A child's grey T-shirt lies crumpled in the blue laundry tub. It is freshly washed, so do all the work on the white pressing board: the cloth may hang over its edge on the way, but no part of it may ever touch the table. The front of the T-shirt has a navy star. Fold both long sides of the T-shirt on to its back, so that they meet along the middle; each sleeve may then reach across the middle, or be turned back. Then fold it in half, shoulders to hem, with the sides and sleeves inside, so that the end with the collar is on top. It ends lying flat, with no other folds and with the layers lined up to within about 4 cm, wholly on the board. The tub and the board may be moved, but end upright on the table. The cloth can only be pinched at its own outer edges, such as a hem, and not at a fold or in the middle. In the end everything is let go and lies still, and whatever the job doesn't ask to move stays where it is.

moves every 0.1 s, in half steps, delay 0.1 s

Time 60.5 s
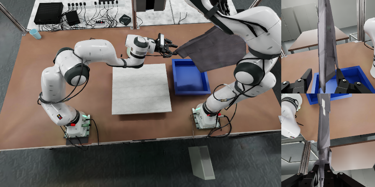C568 R613633405568573489517500599012e623630337 L565706414596528499493518402052e415652349

hold
hold
L498500504500498500460
L498500504500498500460
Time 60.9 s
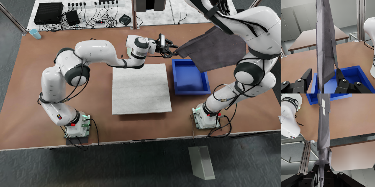C568 R613633405568573489517500599012e623630337 L566706414596529499493518402051e416652349

L498500502500500500460
L500498500500500500468
L500498498500500500484
L500498498500500500487
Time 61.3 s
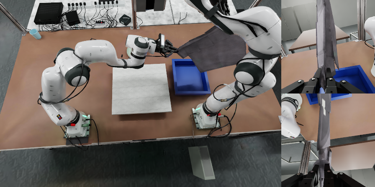C568 R613633405568573489517500599012e623630337 L566706414596529499494519402013e416652349

L500498498500500500487
L498500500500500500488
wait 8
R486498491502498506490 L473488488498500506490
R471496484503496510490 L447478477497498510490
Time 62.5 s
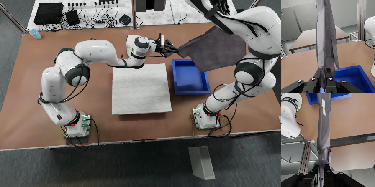C568 R613633405568573489517500599012e623630337 L566706414596529499494519402013e415651348

R457494475505494516490 L422466465497498516490
R465494478505494514490 L426470466499498514490
R463492474505494514490 L414470459499498516490
R462492472507494516490 L407474454499498518490
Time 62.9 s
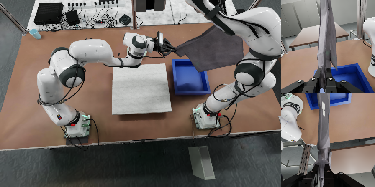C568 R608633402564576492514499599012e623630336 L560702413594533501495517402013e411647345

R456492469507492518490 L399476452497498520490
R465492474505494514490 L414482459497500516490
R463492474507492514490 L410480459499498516490
R459494474507492516490 L407482454499500518490
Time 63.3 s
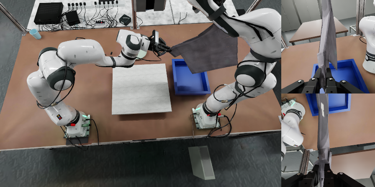C568 R602632398559581495511498599012e623630335 L549696408591541502495515401013e402639337

R454494469509492519490 L401478452499498520490
R463494478507492516490 L416484459497500516490
R461494474507492516490 L415480453497500514490
R460496472507494518490 L411482447497500516490
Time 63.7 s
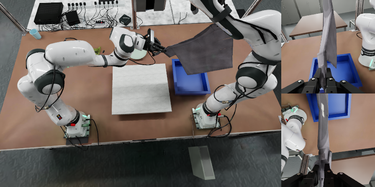C568 R597631394553585499509496600012e623630333 L539692404588547503496514401013e394634330

R452498467505494520490 L403480438497500518490
R463498474505494516490 L421486447497502514490
R462500470503496516490 L417484441497502516490
R460502464501496516490 L414486437497502518490
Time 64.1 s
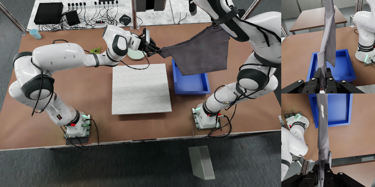C568 R592632390548588500507496600012e624630332 L531688399585552504497513401013e387631324

R454504457499498518490 L408484430497502520490
R464502468501498516490 L423488441497502514490
R464500464501498516490 L420486437497502514490
R462502460499498518490 L416488433497502516490
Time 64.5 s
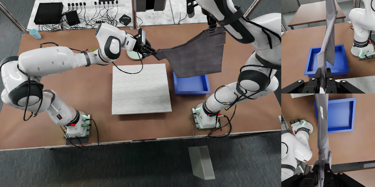C568 R586632384541591499507498600012e624630330 L521683392582558504497511401013e377629316

R457504453499498520490 L408486428497502520490
R466502464501498516490 L423492439499502516490
R466504462501498516490 L421490439499500516490
R464506458499498516490 L418492435499500518490
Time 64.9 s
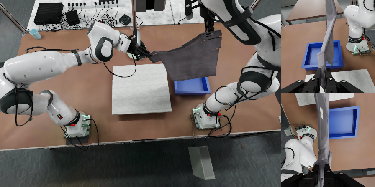C568 R581633379534594497507501600012e625630329 L513679384578563504497510401013e370629308

R459510449497498518490 L412490431499500522490
R470510462499498514490 L425492443499500518490
R471514456501498514490 L423492439499498516490
R469518450501498516490 L422494435499498518490
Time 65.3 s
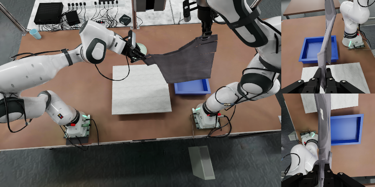C568 R576633373528596495506503600012e626630327 L505676378574567503497508400013e363630301

R463520440501498518490 L416494427501498520490
R475518450501498514490 L431498442501498518490
R475520446503498514490 L430496438501498518490
R471524442503498516490 L428500434501498520490
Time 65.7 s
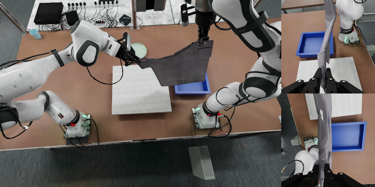C568 R570635367522597495504504600012e629630323 L498672369570572502497506400013e357633293

R466528434503498518490 L424498425501498520490
R477526449503500514490 L437500442503498516490
R479526447503500514490 L433500440503496516490
R475528442503498516490 L430500436503496520490
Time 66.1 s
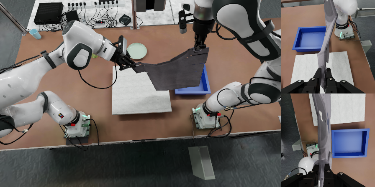C568 R565637359515599496503504600012e632630317 L491669360565576501497504400013e352636286

R468528436501498518490 L422500427501496522490
R477524449501500514490 L437500444503496518490
R477524447503500516490 L437496444503496516490
R475526444501498518490 L435496440503496518490
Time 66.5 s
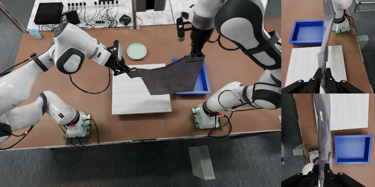C568 R560640350509600497501503600012e636632311 L482667350559581501498503400013e347640280

R470528436501498520490 L428496432501496522490
R481524449501500516490 L443496447503496518490
R479526445503500516490 L443494443503496516490
R476528438503498518490 L444496435503496518490
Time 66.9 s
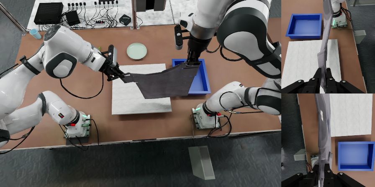C568 R555643342503600497500503600012e639633306 L475665341554584501499502400013e344644275

R468532428501498520490 L438496424503496520490
R479528443501500516490 L451498441503498518490
R481530441501500518490 L452496437503498516490
R478530437501500520490 L450500431503498518490
